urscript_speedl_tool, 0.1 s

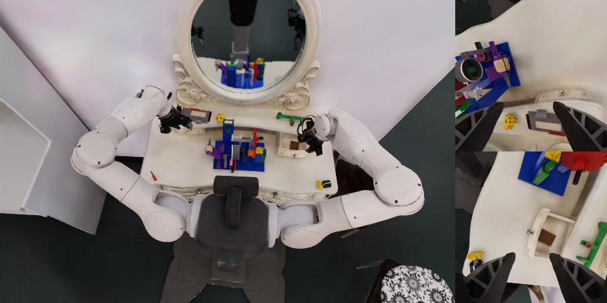R 351 1009 568, -9 98 20, -23 -21 95, 46. L -187 1011 657, 32 94 10, -91 28 29, 64. Camera 1242, 1 88 47, 100 -1 0

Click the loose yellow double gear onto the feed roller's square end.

speedl(in_tool([0.000, 0.000, 0.000, 0.00, 0.00, 0.00]), a=5) # right
rq_move(111) # right
speedl(in_tool([-0.054, -0.017, 0.021, 0.12, -0.03, 0.66]), a=5) # left
rq_move(57) # left
